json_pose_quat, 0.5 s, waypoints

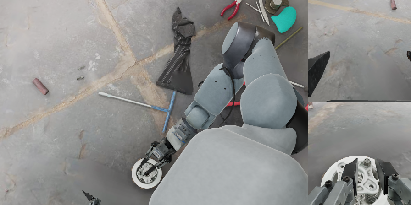R 194 -2 63, 19 89 -42, 98 -19 4, 26. L 304 211 234, 81 -12 -58, -14 -99 1, 101. Camera 109 41 1453, 14 -19 -97, -81 -59 0
{"right": {"position": [0.194, -0.002, 0.063], "rotation": [0.329, -0.643, -0.545, -0.426], "gripper": 0.026}, "left": {"position": [0.304, 0.211, 0.234], "rotation": [0.038, 0.886, -0.062, 0.458], "gripper": 0.101}}

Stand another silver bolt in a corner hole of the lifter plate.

{"right": {"position": [0.190, -0.027, 0.093], "rotation": [0.328, -0.645, -0.543, -0.426], "gripper": 0.059}}
